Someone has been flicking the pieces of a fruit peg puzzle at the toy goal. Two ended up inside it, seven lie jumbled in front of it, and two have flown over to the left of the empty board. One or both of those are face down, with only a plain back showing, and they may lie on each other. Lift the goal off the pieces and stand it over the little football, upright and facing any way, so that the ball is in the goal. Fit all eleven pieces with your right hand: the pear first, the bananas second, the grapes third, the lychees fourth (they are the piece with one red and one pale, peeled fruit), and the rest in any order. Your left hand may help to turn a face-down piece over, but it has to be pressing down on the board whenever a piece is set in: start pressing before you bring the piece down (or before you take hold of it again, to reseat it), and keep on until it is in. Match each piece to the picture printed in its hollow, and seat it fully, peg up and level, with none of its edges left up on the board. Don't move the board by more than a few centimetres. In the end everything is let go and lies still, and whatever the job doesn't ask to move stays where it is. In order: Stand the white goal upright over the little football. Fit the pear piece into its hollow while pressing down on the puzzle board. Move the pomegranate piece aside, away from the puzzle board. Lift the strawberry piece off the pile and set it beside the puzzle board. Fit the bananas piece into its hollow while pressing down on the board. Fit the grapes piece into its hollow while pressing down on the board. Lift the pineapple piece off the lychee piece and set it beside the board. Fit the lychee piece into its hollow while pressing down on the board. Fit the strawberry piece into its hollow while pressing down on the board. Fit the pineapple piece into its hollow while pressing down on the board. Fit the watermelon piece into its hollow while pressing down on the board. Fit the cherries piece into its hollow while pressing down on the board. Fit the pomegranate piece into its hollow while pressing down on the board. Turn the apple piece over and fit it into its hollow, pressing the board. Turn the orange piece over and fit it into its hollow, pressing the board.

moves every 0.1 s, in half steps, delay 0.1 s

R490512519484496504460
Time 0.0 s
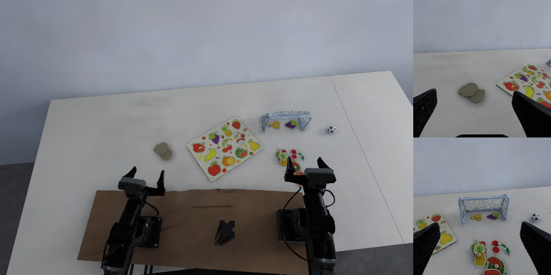C563 R583694323504524597600501496100 L443706316514530594599500486100

R482524537469492509460
R472524556466490512460
R466518569472490512480
R464518576482492510493
R462522578486492509500
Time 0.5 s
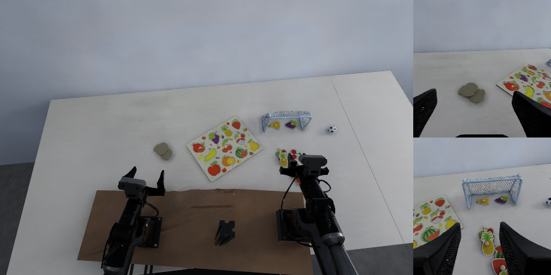C563 R578703332496548588600506501046 L443706316514530594599500486100

R462522578493494506500
R463522580497496503500
R467522581502498498500
R467522581503500493500
R469524581506500490500
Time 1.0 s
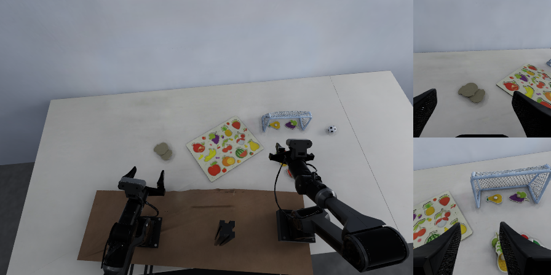C563 R571710346492555583600509504046 L443706316514530594599500486100

R469526581510500488500
R474524578512500489500
R479520568512500489500
R482516557510500492500
R488508540507500494500
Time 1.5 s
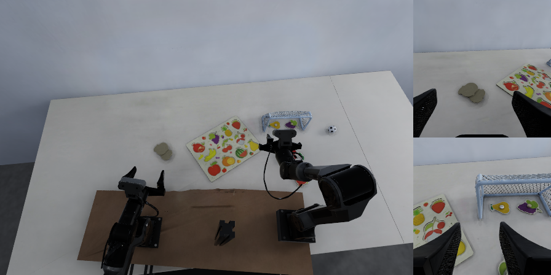C563 R566718360496553585600502504046 L443706316514530594599500486100

R493506532505500497500
R494506530
R494506530
R492504528
R496504526
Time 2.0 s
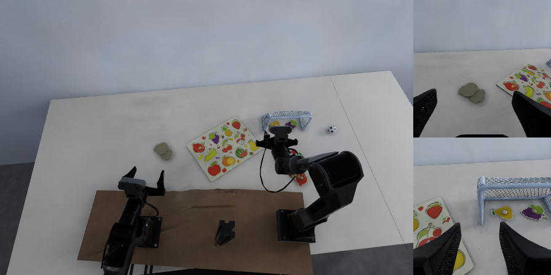C563 R565720364497552585600501503046 L443706316514530594599500486100

R497504525506498499500
R497502525506498499500
R496502526506498499500
R496498519
R497498515
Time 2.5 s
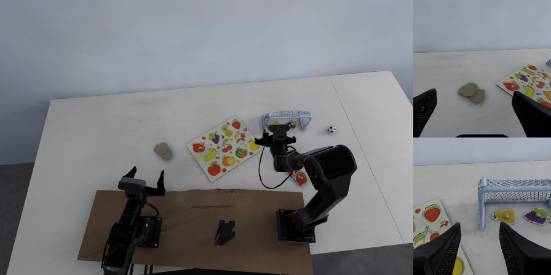C563 R564722368497551586600500504046 L443706316514530594599500486100

R498496511
R498496509
R498494509
R498494509
R500496508
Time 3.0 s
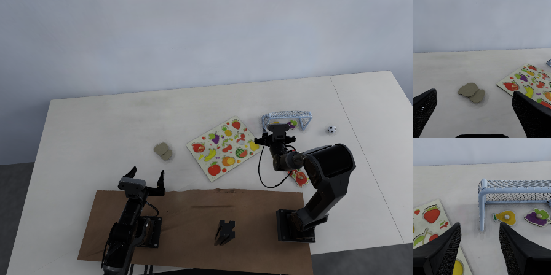C563 R564722368496550586600500504046 L443706316514530594599500486100

R499498504
hold
hold
hold
R501510520
R500518537
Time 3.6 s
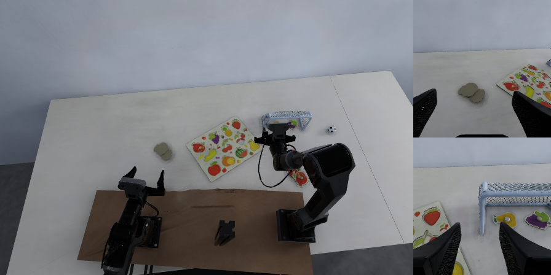C563 R564722370496550587600500504046 L443706316514530594599500486100

R502520545
R502514534
R500512529
R499512523
R501512520
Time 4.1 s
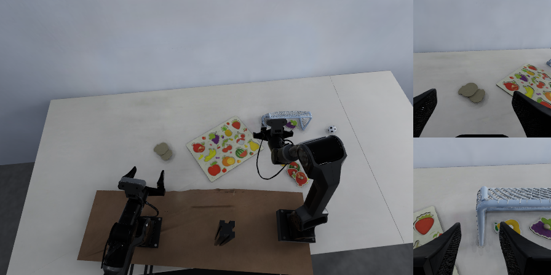C563 R564726377496550587600500504046 L443706316514530594599500486100

R500510516
R500508516
R500508516
R502508516
R501506512500502502500
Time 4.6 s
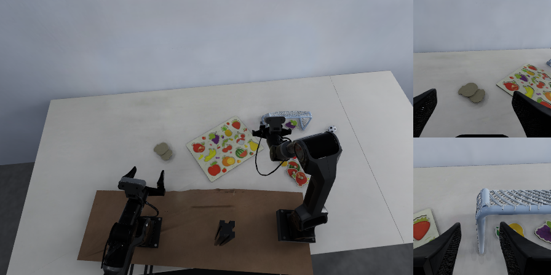C563 R564728381496550586600500504046 L443706316514530594599500486100

R501502506
hold
hold
hold
R502500500500500500460
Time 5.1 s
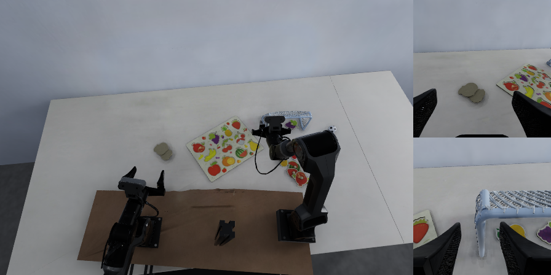C563 R564728381496550587600500504046 L443706316514530594599500486100

R502500500500500500460
R502500500500500500470
R500500500500500500490
R500500500500500500493
R500500500500500500493
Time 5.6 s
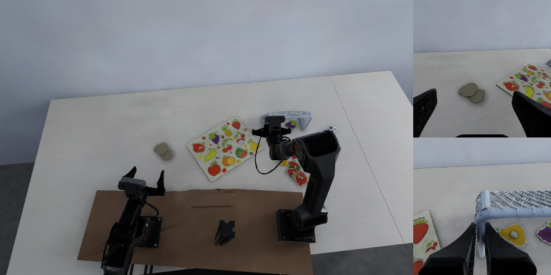C563 R564728381496550587600501504009 L443706316514530594599500486100

R500500500500500500493
R502472500
R504442499500500498493
R524426499500502498493
R543422499502504498493
R565440496502508498493
R572454494502508498493
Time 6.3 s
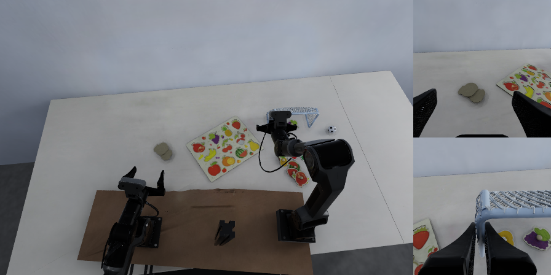C563 R570717381499550587600501500009 L443706316514530594599500486100

R576470493501506496493
R579482488500506498493
R581490486498508498493
R581494486498508500493
R581494486500508500493
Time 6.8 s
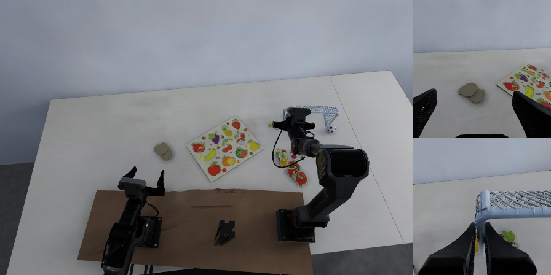C563 R588713381506549587600501493009 L443706316514530594599500486100

R581496488500508500493
R581496488500508498493
R582494490500508498493
R583494494500508498493
R581494496502508500493
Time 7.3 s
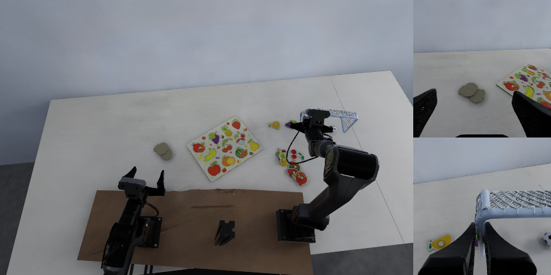C563 R606713378512550586599501485009 L443706316514530594599500486100

R553496500
R547496500
R544492502502502498493
R548490504
R534492505
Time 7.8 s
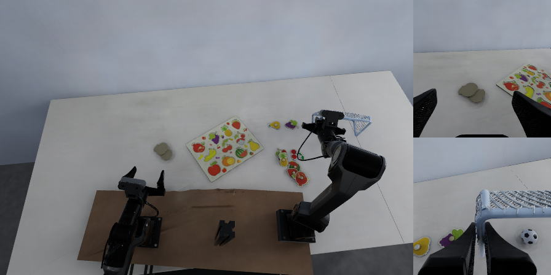C563 R618714377516550585598501481009 L443706316514530594599500486100

R529496502
R525498503502500498493
R523498503
R522496505
R519494504
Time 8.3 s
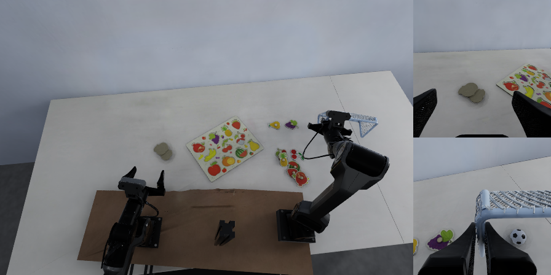C563 R623715376516551584598501480009 L443706316514530594599500486100

R517494504503500497493
R517494504
R515494505502502498493
R512492506
R506492507
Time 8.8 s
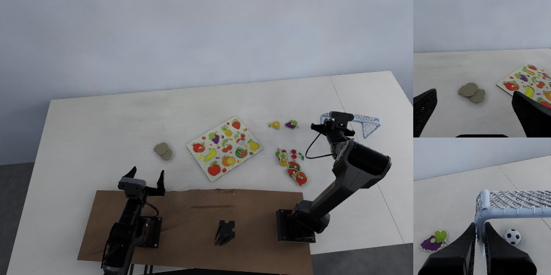C563 R626715376517551585598501479009 L443706316514530594599500486100

R505494503
R503496503
R503496503
R502496502
hold
hold
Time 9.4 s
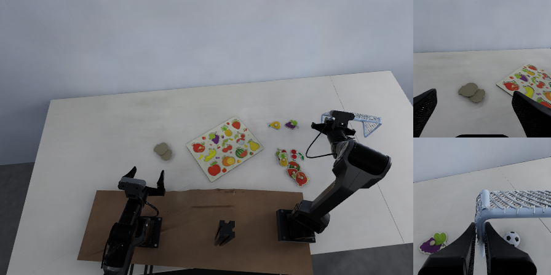C563 R626715377517550585598501479009 L443706316514530594599500486100

hold
R500520502
R500538502
R500548502
R497532503504498501493
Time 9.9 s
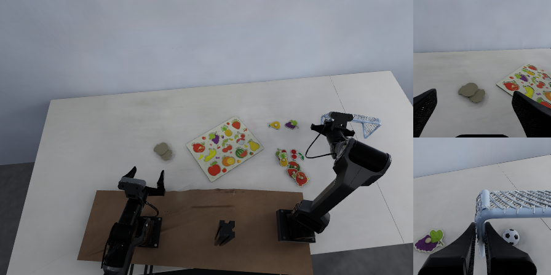C563 R627720377518551584598499479009 L443706316514530594599500486100

R494526499
R493526497
R495526497
R497524495
R497522495
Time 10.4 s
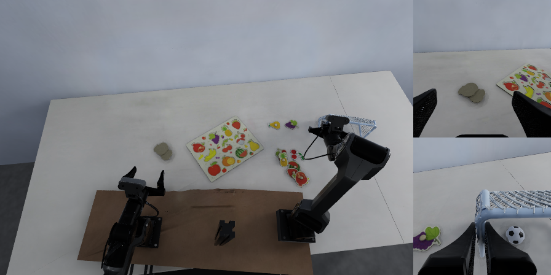C563 R627725377517550585598500481009 L443706316514530594599500486100

R495522495
R495522495
R495520495
R495512495
R495506495
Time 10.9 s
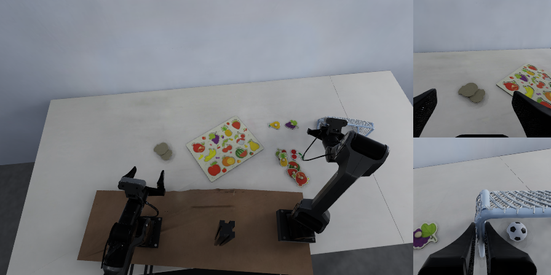C563 R627728377517550585598500480009 L443706316514530594599500486100

R495504497
R495504495
R495504495
R495502497
R497502497
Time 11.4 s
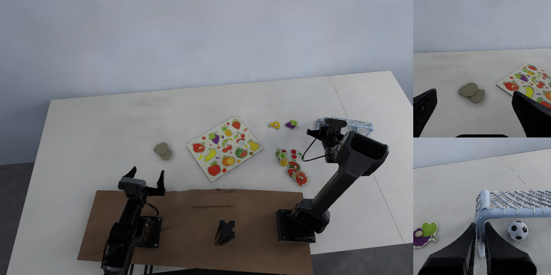C563 R627728377517550585598500480009 L443706316514530594599500486100

hold
hold
hold
hold
R500502500498500500519 L500500500500500500460
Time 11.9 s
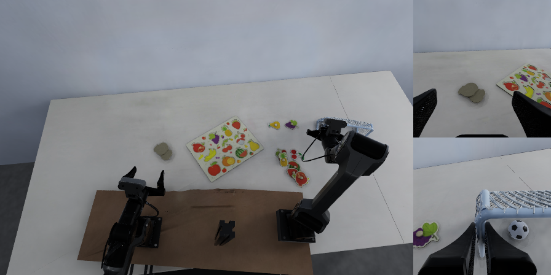C563 R627728377517549585598501480009 L443706316514530594599500486100

R500502500498500500519 L500500500500500500460
R500502500498500500513 L500500500500500500460
L500500500500500500460
L500500500500500500460
L500500500500500500464
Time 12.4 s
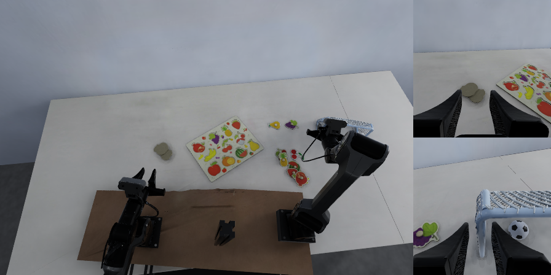C563 R627728377517550585598500480026 L443706316514530594599500486011

L500500500500500500480
hold
hold
hold
hold
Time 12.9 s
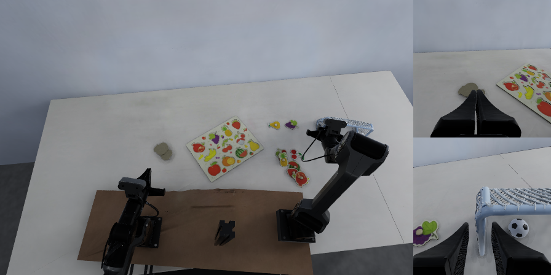C563 R627729376517550585598501480026 L443706316514530594599500486000

R496486480 L516508500486508501500
R493472461 L533516503472518504500
R481466445495498497500 L548520504462524506500
R472466441490496494500 L554518504461528507500
R458480460479492488500 L558520503459528509500
R448492477472490486500 L562522502460528513500
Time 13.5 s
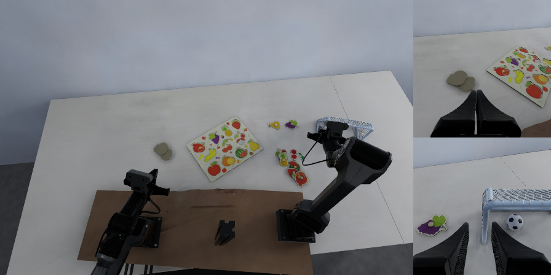C563 R623722369517553583598497482026 L451710316525552582596499471000

R440504497465486483500 L564526502461526517500
R440510507464486484500 L566528502461524519500
R445510519462488484500 L569530505465522524500
R444508525462488486500 L571530506467520528500
R442508525463490490500 L574532508472520529500
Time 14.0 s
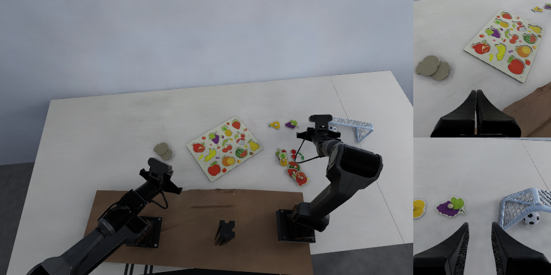C563 R610724371515571569598483496026 L465716317530575559588502453000

R440510526461490492500 L576532508476518530500
R440514524460490497500 L576532508482516529500
R439520522457490499500 L577532507486512530500
R437524518456492504500 L576534510492510528500
R437524518457492508500 L576534510496508526500
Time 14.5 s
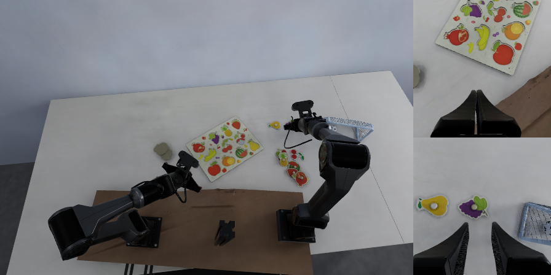C563 R597725379513586549598481508026 L481723318519588544581512442000

R437524518457492510500 L574536510499506523500
R437524518458490512500 L572536510503504522500
R457520508469494509500 L547524508504502516500
R462522504473494508500 L539524508505500513500
R467522507476494510500 L534528507505500511500
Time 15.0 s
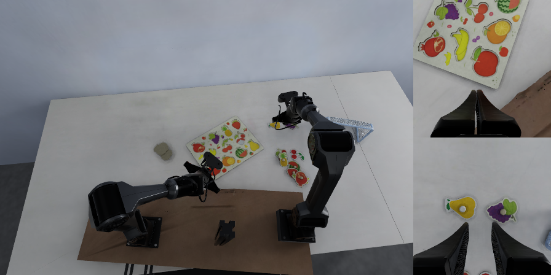C563 R586728383505596528598490517026 L495729319510589544576521439000

R465522510476494512500 L538530506507500511500
R472516504481494508500 L526520504506500507500
R481520498487496505500 L515520505503500505500
R489522498491496504500 L507522505
R492524500493498504500 L507524503
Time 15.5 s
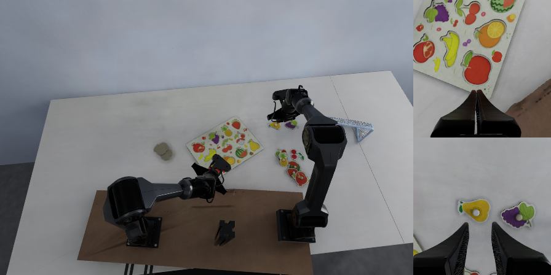C563 R581732385500599517598496520026 L500735320505589545575526440000

R494522499495498503500 L509520502
R493518497495498503500 L511518502502500502500
R494518499495498503500 L510520500
R494518499 L510520500
R494518499 L512518499
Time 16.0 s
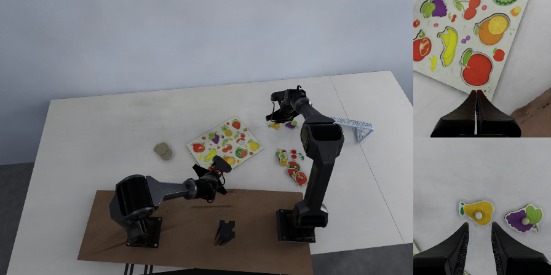C563 R580735386498599515598498521026 L500738321504589546575528441000

R495512497 L510512500
R496508499 L506506499
R498504500 L506504499
R498504500 L504502499
R498504500 L504502499
R498506500 L504502499
R498504498 L504502499
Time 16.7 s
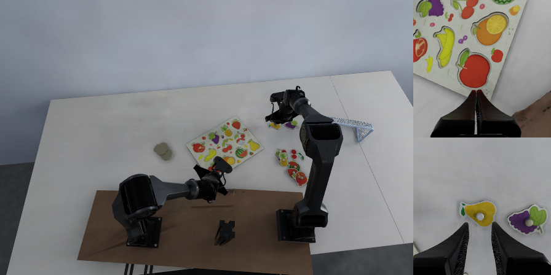C563 R580736385498599514598499521026 L501740321504588546575528440000

R500502500
hold
hold
hold
R499516506 L504512501
R498528511498500502500 L507520503502502498500
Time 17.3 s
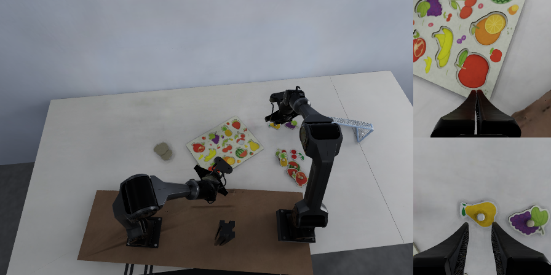C563 R579736386498599514598499521026 L501740321504588546575528440000

R497534513 L509522502
R499522513 L504516501
R500512510 L498516498
R500508508 L494516499
R500508508 L491518496497500503500
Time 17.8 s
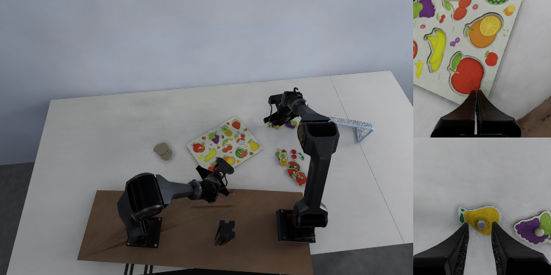C563 R579742386497599512598501522026 L503743321506588547575527440000

R501510506 L488518492497500505500
R501508506 L486516493495500505500
R501508504 L484518491495500505500
R501510504 L481522490495500507500
R501510504 L479526488494498508500
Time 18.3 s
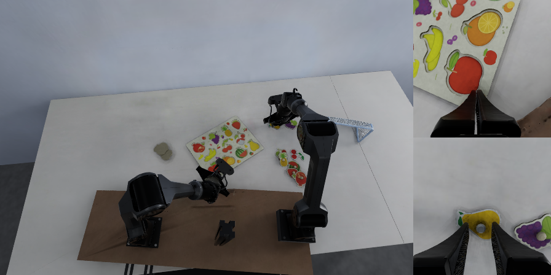C563 R579743387497599512598501522026 L503744321506588547575527439000

R500508502 L479524488494500508500
R500504500 L479524488494500508500
L479524490494500508500
L479524490495500507500
L479524490495498507500
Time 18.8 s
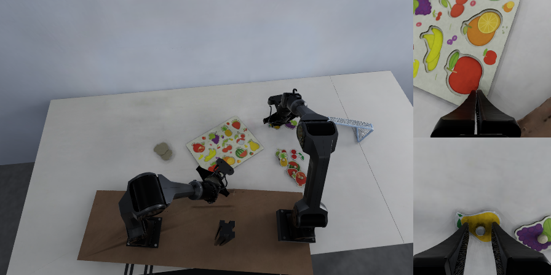C563 R579744387497599513598500522026 L503744321507588547574527439000

L479524488494498508500
L481522490494498508500
L481522490495500507500
L481522490495498507500
L481522490495498505500
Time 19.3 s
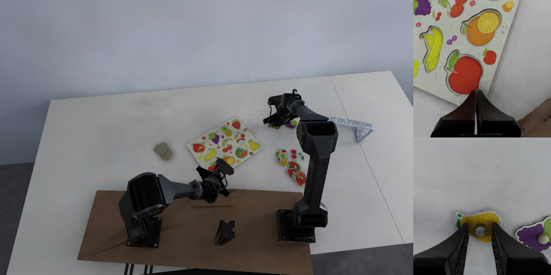C563 R579744387497599513598500521026 L503744321507588547574527439000

L479522490495498505500
L481522490495498507500
L481522490495498505500
R498498502502500502474 L479522490495498505500
R500498502502500502474 L481522490493498506500
R500498502500500502489 L481522490495498505500
R500498500500500500491 L481522490495498507500
R502498500500500500491 L481522488495498507500
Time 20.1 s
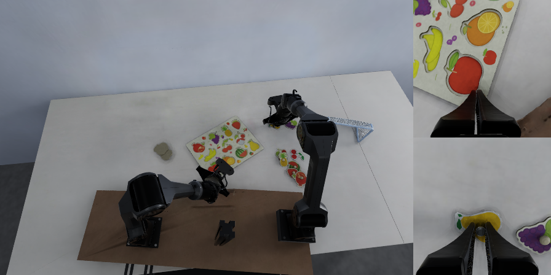C563 R579744387496599513598501522010 L503744321507588547574527439000

R502498500500500500491 L481522490495498505500
R500472498500502500491 L481522490495498507500
R499444496 L481522490495498507500
R486432483496514499491 L479522490493498506500
R473430473494526499491 L481522490495498505500
R461446462491538498491 L481522490495498507500
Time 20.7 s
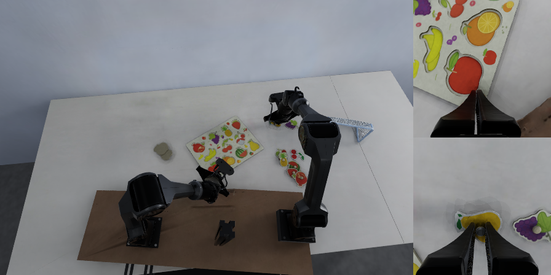C563 R577736386496599513599502515010 L503744321507588547574527439000

R453462455491542496491 L481522490495500507500
R450478450493544495491 L481522490495498507500
R452490443492546494491 L481522490495498507500
R450498444494548493491 L479522490493498506500
R450498444494548493491 L481522490495498505500
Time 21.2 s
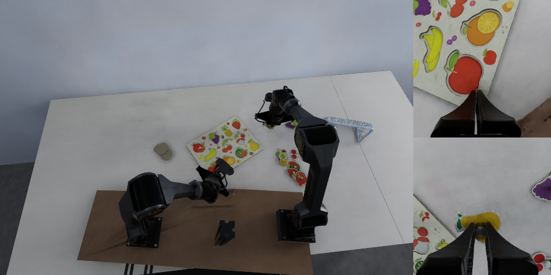C563 R564730376503599510598499482010 L503744321507588547574527439000

R450498444499548494491 L481522490495498507500
R450498442501548494491 L481522488495500507500
R450500444503548493491 L481522490495498505500
R449502446503548493491 L481522490495498507500
R467502464503532493491 L481522490494498508500
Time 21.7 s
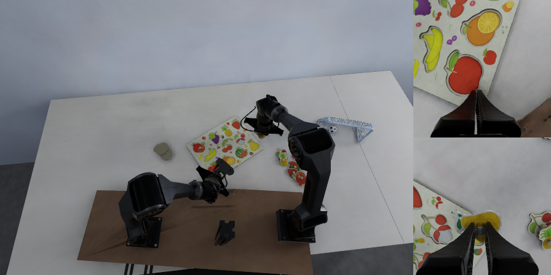C563 R554730365508599508588496453010 L503744321507588547574527439000

R475508469505528495491 L481522490493498506500
R479514470505526497491 L481522490495498507500
R477516472505528497491 L481522490495498505500
R482512484505518497491 L481522490495498505500
R494514493503510497491 L481522490495498507500
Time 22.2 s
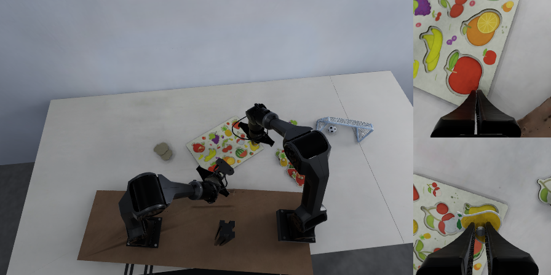C563 R548733359512599509577496437010 L503744321507588547574527438000

R503520497502504500491 L481522490495498505500
R508524500 L481522490495498505500
R508526500 L479524490493498506500
R510526500500504498491 L481522490493498506500
R512528497 L481522488495498507500
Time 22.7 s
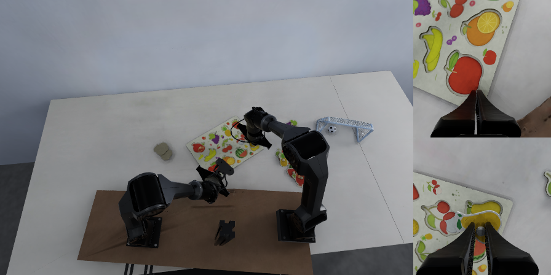C563 R547736359510599511576499436010 L503744321507588547574527438000

R514528497 L481522488495498505500
R512524497498502498491 L481522490495498505500
R512518499 L481522490495498505500
R512514499 L481522490495498505500
R510512498 L481522490495498505500
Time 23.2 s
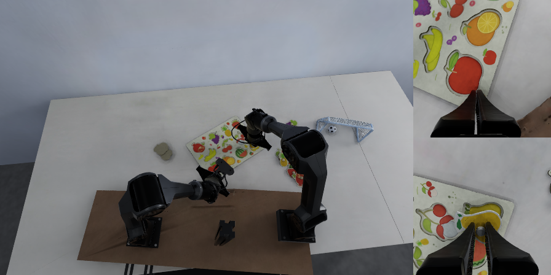C563 R548738359510599511576500434010 L503744321507588547574527438000

R507512496 L481522490493498506500
R507512496 L481522490493498506500
R507510496 L481522488495498507500
R506506499 L481522488495498505500
L481522490495498505500
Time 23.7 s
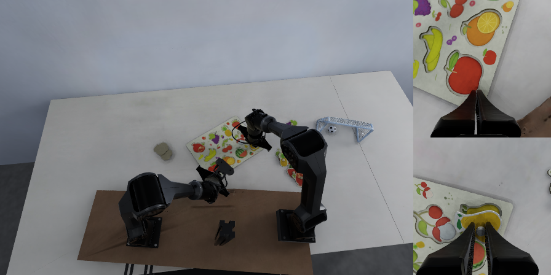C563 R549739358511599509575498434010 L503744321507588547574527438000

L481522490495498507500
L481522490495498505500
L481522490493498506500
L481522490493498506500
L481522490495498507500
L481522488495498505500
R500506500 L481522488495498505500
R500512500500502502491 L481522490495498505500
R500514502 L481522490495498505500
